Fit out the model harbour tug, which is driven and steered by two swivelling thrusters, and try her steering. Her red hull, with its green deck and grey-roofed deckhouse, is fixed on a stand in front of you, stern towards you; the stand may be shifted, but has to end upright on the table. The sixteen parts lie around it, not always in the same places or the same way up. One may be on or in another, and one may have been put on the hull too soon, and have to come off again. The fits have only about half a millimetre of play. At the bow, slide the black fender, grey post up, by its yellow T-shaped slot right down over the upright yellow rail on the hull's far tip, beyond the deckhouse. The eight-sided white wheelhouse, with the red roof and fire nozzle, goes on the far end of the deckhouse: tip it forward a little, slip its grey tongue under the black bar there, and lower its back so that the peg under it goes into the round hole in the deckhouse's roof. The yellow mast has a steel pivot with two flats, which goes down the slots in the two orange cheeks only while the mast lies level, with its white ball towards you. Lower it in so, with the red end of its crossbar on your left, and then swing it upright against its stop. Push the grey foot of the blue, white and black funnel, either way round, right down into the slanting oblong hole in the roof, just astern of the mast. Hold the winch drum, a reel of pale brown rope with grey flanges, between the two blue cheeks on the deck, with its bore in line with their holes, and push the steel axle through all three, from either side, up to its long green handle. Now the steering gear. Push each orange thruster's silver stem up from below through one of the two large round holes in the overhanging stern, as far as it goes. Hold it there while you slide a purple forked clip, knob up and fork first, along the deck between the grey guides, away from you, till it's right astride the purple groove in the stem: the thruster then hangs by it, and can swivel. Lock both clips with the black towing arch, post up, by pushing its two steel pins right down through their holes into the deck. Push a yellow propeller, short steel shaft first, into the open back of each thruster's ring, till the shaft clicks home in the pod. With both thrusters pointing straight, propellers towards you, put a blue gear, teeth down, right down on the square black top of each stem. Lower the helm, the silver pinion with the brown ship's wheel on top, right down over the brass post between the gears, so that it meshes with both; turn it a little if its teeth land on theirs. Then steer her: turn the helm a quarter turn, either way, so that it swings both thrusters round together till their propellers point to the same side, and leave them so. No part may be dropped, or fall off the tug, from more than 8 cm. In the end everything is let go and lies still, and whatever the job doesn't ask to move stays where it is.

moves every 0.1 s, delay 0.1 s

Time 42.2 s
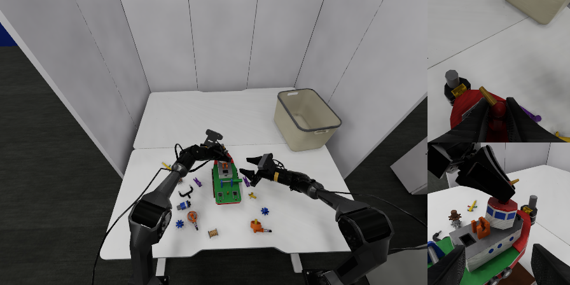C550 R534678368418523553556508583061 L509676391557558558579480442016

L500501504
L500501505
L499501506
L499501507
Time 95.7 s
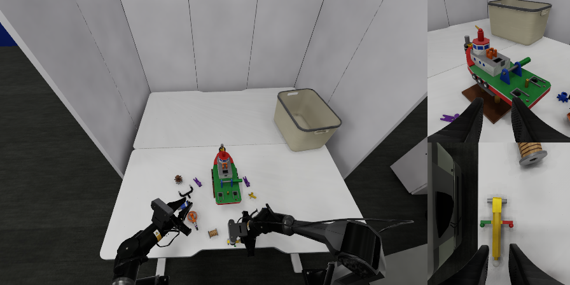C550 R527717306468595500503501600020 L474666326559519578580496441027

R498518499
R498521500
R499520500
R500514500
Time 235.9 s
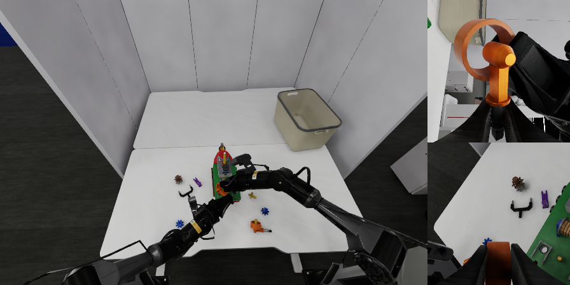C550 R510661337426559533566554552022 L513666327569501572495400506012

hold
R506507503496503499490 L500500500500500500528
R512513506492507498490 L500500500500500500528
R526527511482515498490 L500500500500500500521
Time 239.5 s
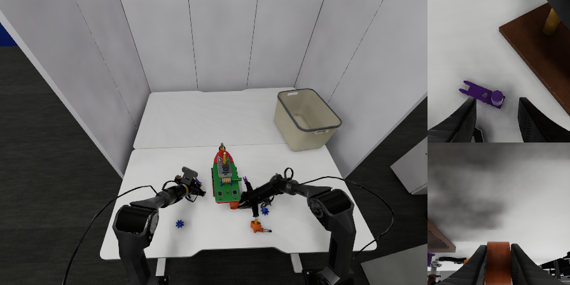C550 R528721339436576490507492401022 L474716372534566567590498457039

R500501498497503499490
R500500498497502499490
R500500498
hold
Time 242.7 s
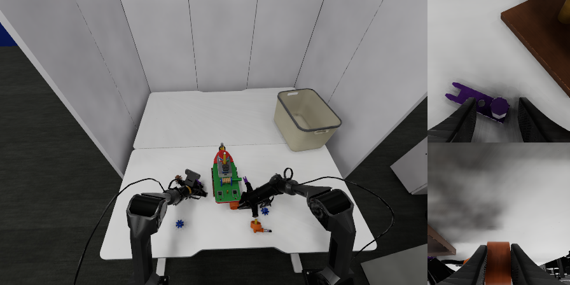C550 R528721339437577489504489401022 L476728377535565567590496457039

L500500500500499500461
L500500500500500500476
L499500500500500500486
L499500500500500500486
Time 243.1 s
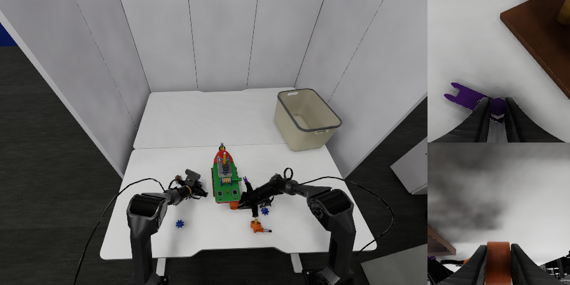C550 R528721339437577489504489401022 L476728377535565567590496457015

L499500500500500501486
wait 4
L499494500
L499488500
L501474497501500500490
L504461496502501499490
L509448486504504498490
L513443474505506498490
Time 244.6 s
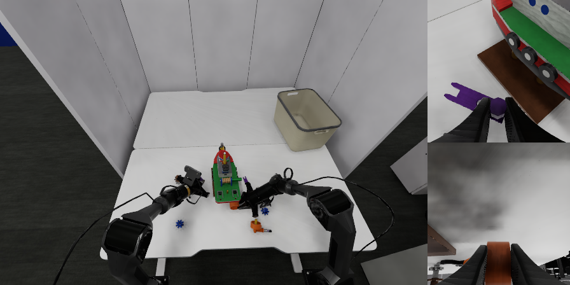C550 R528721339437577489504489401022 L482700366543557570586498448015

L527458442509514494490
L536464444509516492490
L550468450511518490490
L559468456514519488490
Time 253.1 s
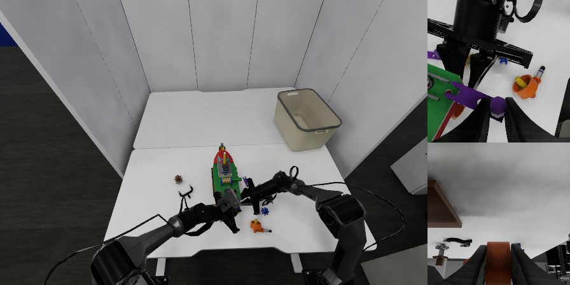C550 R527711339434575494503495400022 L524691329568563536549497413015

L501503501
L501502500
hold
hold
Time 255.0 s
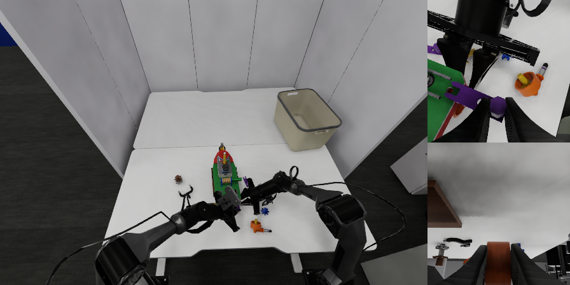C550 R527711339434575494503495400022 L524693330567566535550496413015

L500501503
L500501503
L499501504
L499501505
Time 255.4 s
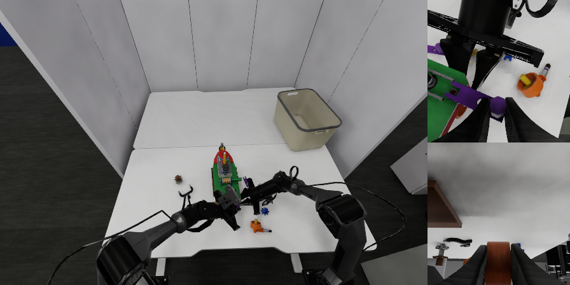C550 R527711339434575494503495400022 L524693331566566535550496414015

L499501507
L499501508
L500501508
L500501508
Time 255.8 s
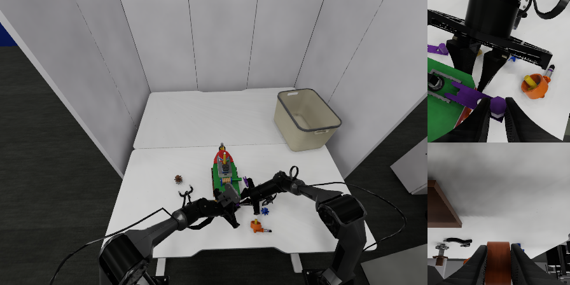C550 R527711339434575494503495400022 L523693334566566536551496414015

L499501508
L500501506
L500501504
L500501502
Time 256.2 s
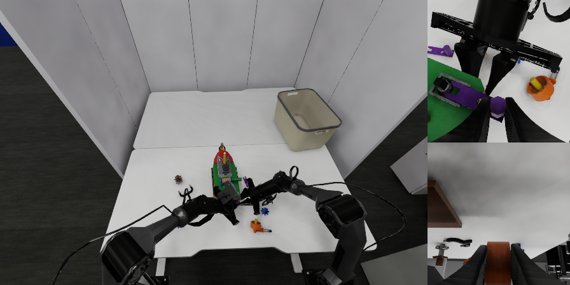C550 R527711339434575494503495400022 L523693336566566536551496414015

L500500502
L500501503
L500501504
L500501505
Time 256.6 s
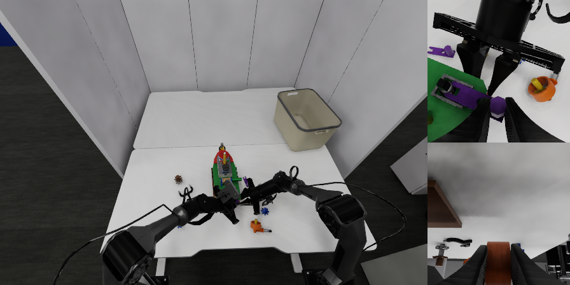C550 R527711339434575494503495400022 L523693337566566536551496414015

L500500505
L500500505
L500501504
L500501504500500500490
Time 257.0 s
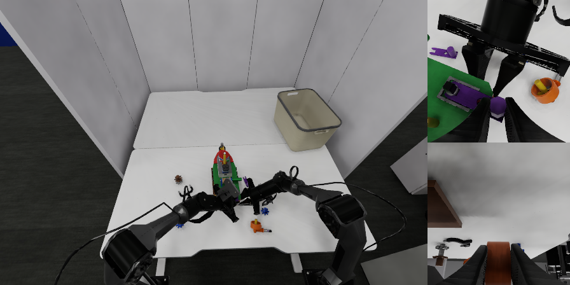C550 R527711339434575494503495400022 L523693338566566536551496414015

L500501502
hold
hold
hold
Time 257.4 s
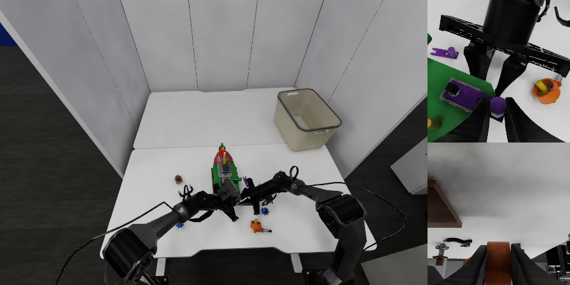C550 R527711339434575494503495400022 L523693339566566535551496414015

R501501501500500500518 L500500500500500500518
R501503501500500499518 L500500500500500500518
R501502501500500499515 L500500500500500500514
R502505504
R504501506501503498500 L498494499
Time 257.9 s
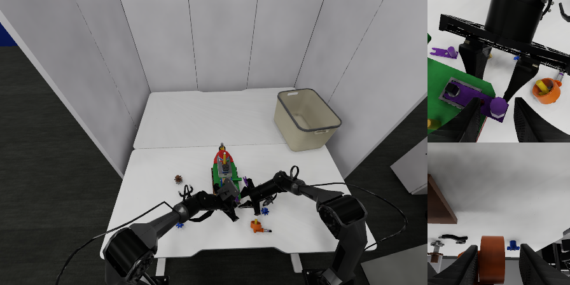C550 R527710338434574492506495400039 L523694339566566535551496414031

R506496507501503498500 L497490498
R512489504500504497500 L490481498501499500500
R518485502499505496500 L484472497501498500500
R527496488498508488500 L470472507504492502500
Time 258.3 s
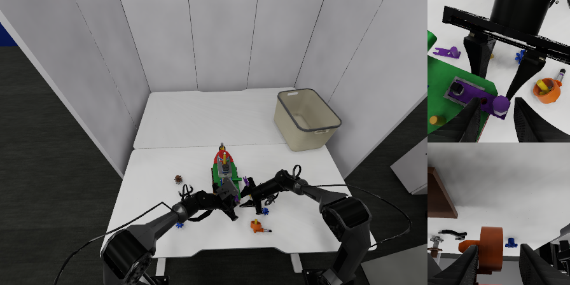C550 R529706337434575493508497400039 L521691339565566536552496414031

R534509475498511481500 L458477517506486504500
R545526461500514475500 L444482530511479505500
R552535455503516472500 L433485537514474505500
R556536456508516474500 L428481538518472503500
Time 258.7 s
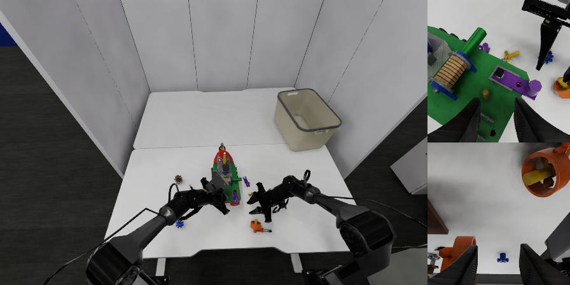C550 R538704329445584495502496400039 L511684343559566546561501421031

R557533460512515476500 L426475536520472501500
R546526473513512483500 L428465530524474498500
R534519484512510489500 L430458524526476495500
R517511497509507495500 L438451512529481491500
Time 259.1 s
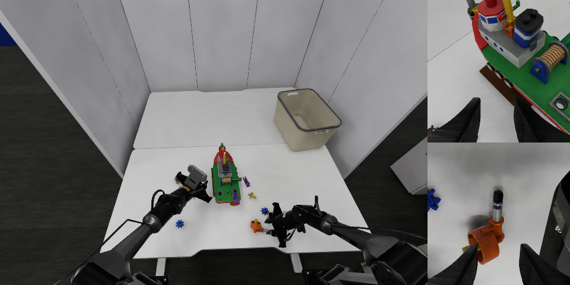C550 R556714310472595509490506401039 L483675356536553577584518448031

R507506504506505498500 L448450504529485490500
R502503507504504499500 L466460498522493491500
R500503507503503500500 L481466484519502489500
R500503507502503500500 L491469471518509487500
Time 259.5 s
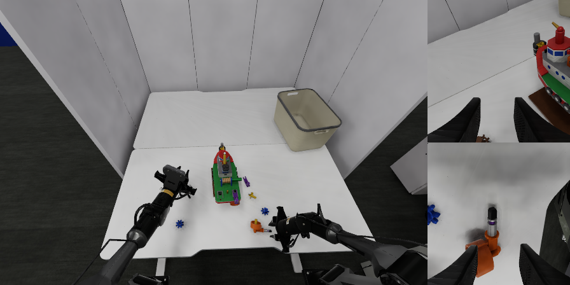C550 R559715309475596513488511401039 L465661357524527593593521470031

R500503506502503500500 L506482454513516486500
R500503505502503500500 L519494444506521485500
R500503503 L528515438495523487500
R500503501 L532530436487523489500
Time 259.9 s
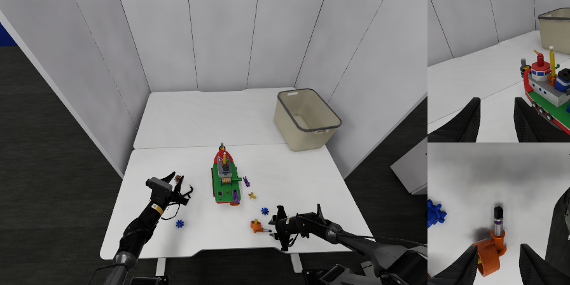C550 R558715310475595517486513402039 L464655344539509592591512460031

R500502500 L527533447485519492500
L521530459487514495500
L513518475492508497500
L507510486495504498500
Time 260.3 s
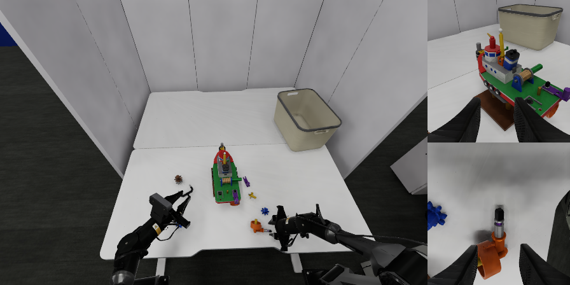C550 R558716310475595517485513402039 L471663330556516581583499444031

L504505493497502499500
L503504494
L503503495
L503503495
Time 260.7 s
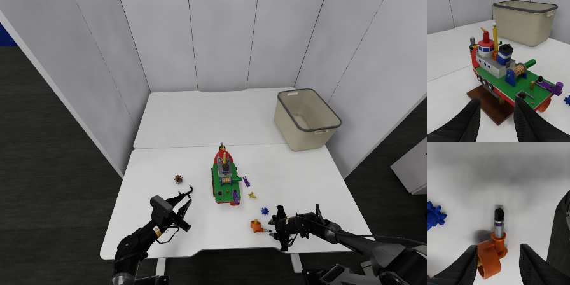C550 R558716310475595517485513402039 L472665329557518580582497442031

L502503496
L502502497
L501502498
hold
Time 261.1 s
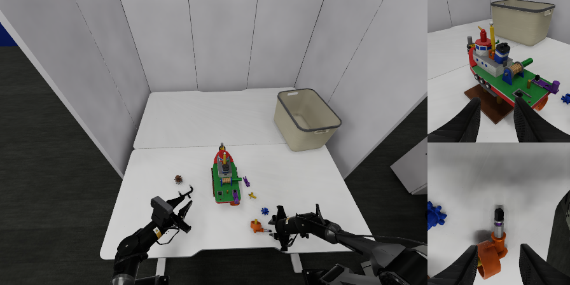C550 R558716310475595517485513402039 L473665328558518579581496442031

hold
hold
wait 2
R499506500
R498511501
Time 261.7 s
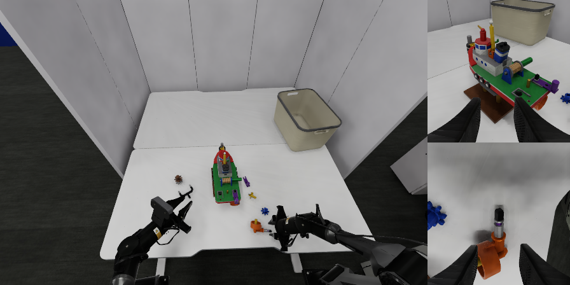C550 R559716310475595517485513402039 L473666328558519579581496442031

R496517503
R495519504
R495517505
R497511504
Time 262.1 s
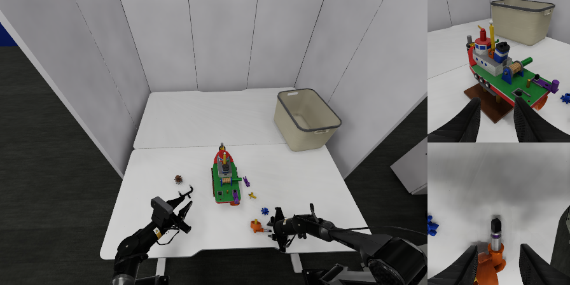C550 R558722311476596516485513402039 L473666328558519579581496442031

R497509503
R497508503
R498509503
R498508503
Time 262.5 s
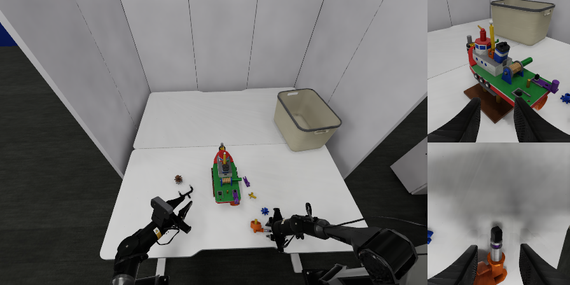C550 R557725311476596516485513402039 L473666328558519579581496442031

R498506502
R499506502
R499507502
R499505502
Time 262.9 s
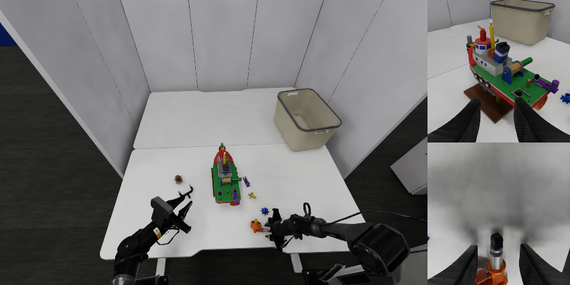C550 R557728312475596516485513402039 L473666328558519579581496442031

R500500500
R500500500
hold
hold
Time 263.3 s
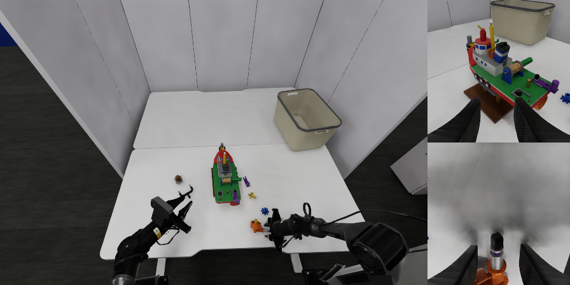C550 R556728312475595517485513402039 L473666328558519579581496442031

R502494499
R502488498500500501500
R504476496
R505467495499500501500
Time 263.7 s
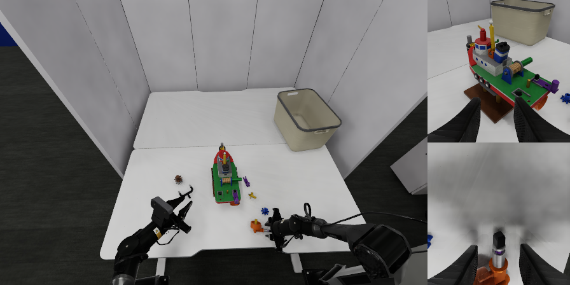C550 R557726312475595518485514402039 L473666328558519579581496442031

R506470496
R506475499499502499500
R503484501
R501490502
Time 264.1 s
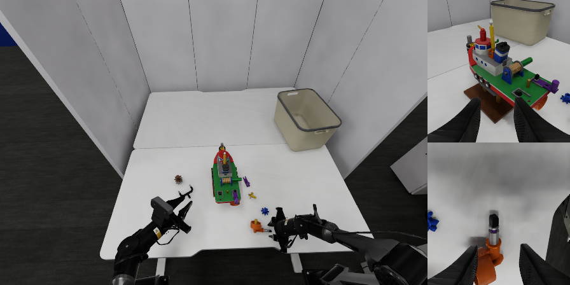C550 R559718310476596515485512402039 L473666328558519579581496442031

R499493503
R499494503
R498494504
R498494504
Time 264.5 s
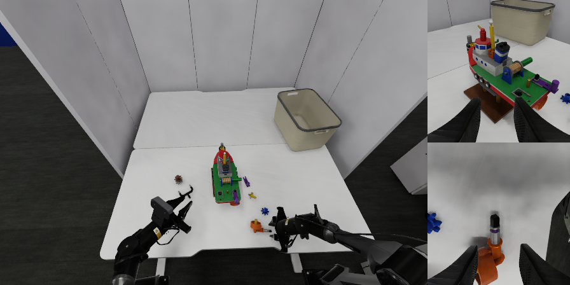C550 R559718310476596516484512402039 L473666328558519579581496442031

R498495503
R499497501
hold
hold
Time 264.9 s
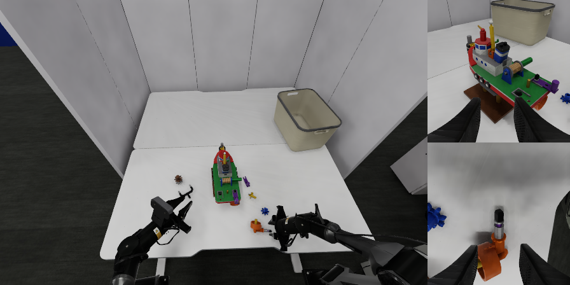C550 R558716310476596517484513402039 L473666328558519579581496442031

hold
R499506501
R497511501500499500500
R496518502
R496522502
R497523501
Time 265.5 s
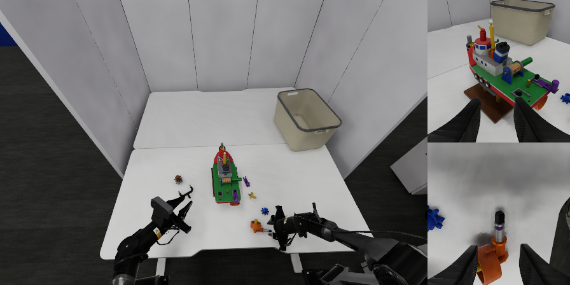C550 R558719311475596516485513402039 L473666328558519579581496442031

R499517500
R499515499
R500514499
R500514499
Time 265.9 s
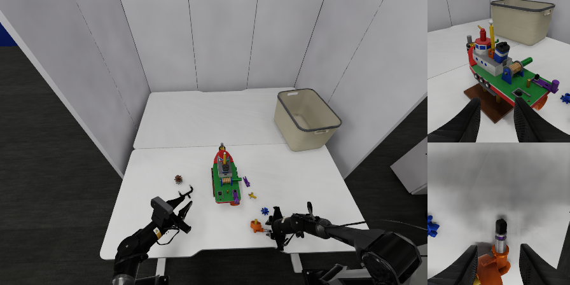C550 R557723312475595516485513402039 L473666328558519579581496442031

R500514499
R501512498
R501512498
R502512498
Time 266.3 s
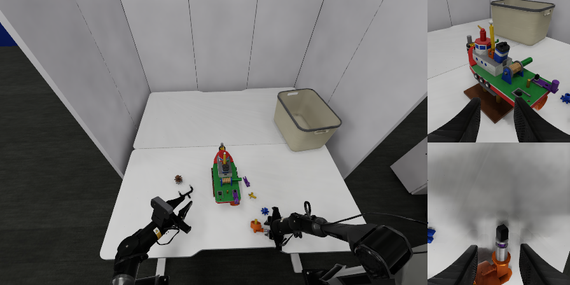C550 R556726313474595516485513402039 L473666328558519579581496442031

R502510497
R503508497
R503506496
R503506496
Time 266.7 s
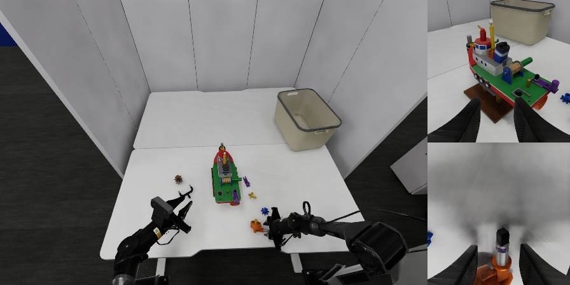C550 R556727313474595516485513402039 L473666328558519579581496442031

R504506496
R504506496
R503504497
R502503498
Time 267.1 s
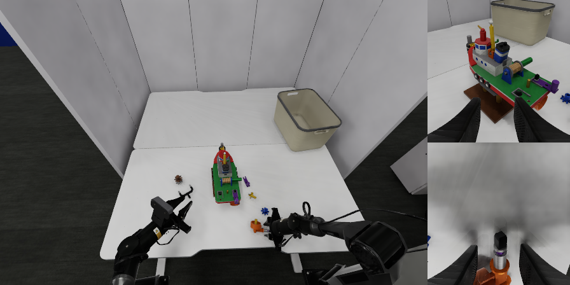C550 R556728313475595516485513402039 L473666328558519579581496442031

R502503498
R501500500501500499461
R500496501501500500461
R499497501501500500476
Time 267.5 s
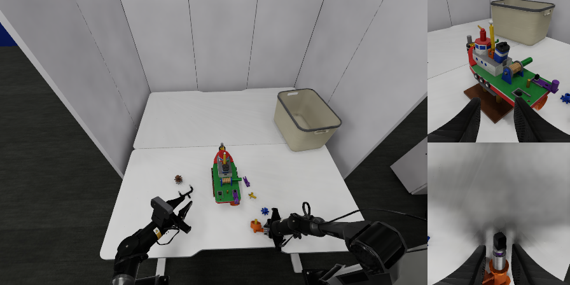C550 R556728313475595516485513402018 L473666328558519579581496442031

R500497501500500501489
R499497501500500501489
R499497501501499501489
R499497502
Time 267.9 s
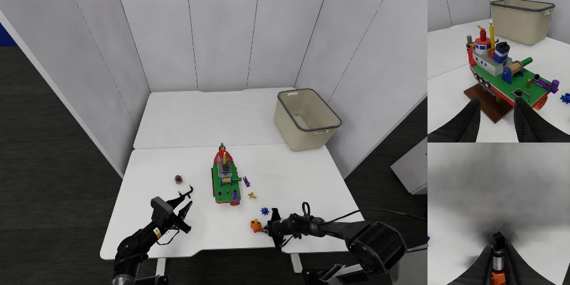C550 R556728312475595517485513402011 L473666328558519579581496442031

R499497502
R499497501
R500498501
hold
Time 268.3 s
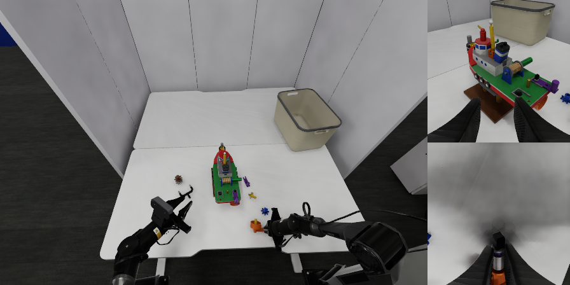C550 R556728313475595517486514402011 L473666328558519579581496442031

hold
hold
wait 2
R499495500 L495494507501496497506
R498491500 L490489514502492495506
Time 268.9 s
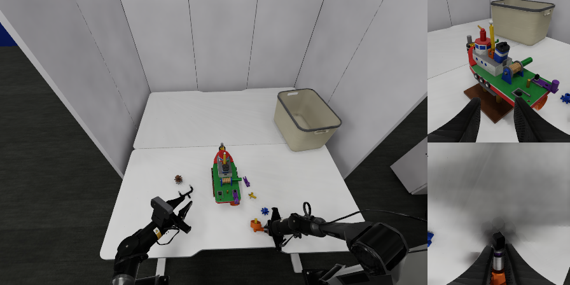C550 R556727313475595518486514402012 L473666328558519579581496442031

R498481500500499500490 L475480528501482489500
R498472502502497500490 L462474539501473484500
R496471508509490498490 L451475543497467479500
R494473513515484496490 L445482543493464475500
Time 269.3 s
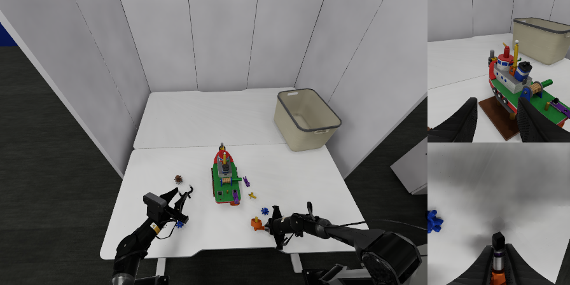C550 R556721313474595519487516402012 L464659335544510589590486458037

R489478517523475494490 L446495536488465473500
R485480521529470493490 L450506530484467472500
R482479524533467493490 L461519521480470471500
R481478523535466492490 L471528514477473470500
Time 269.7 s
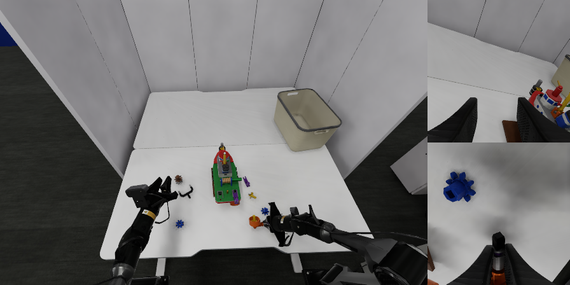C550 R554715317472591532513537408012 L446659344510513599589455497037

R480477520535466491490 L487536505473478469500
R478474517536466490490 L498541500472482468500
R476471515537467489490 L515542494470487468500
R475468512538468489490 L526540489470490466500
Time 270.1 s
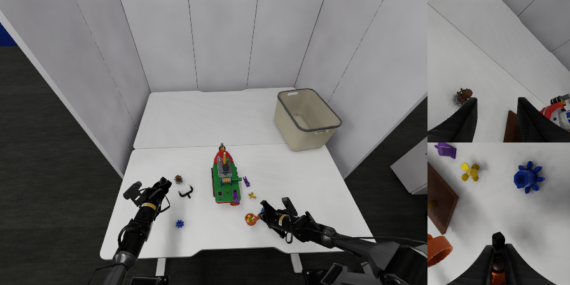C550 R549710323464578551548562438012 L441673344495541591565432534037

R474466510539471488490 L542534484469495465500
R476464509540473488490 L554530481470499464500
R477462507541474488490 L566519478471504464500
R476460503541475489490 L571510475472506463500
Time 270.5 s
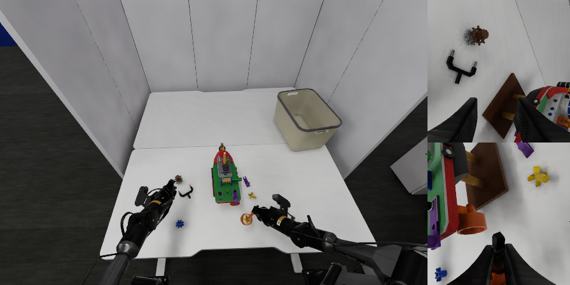C550 R543702326453560565570570485012 L454686338510567573532428562037

R474457499542475488490 L577496474474509463500
R474455497543476488490 L579487473476511462500
R472455496543477487490 L575476473480513464500
R470455495543479486490 L571468474483513465500
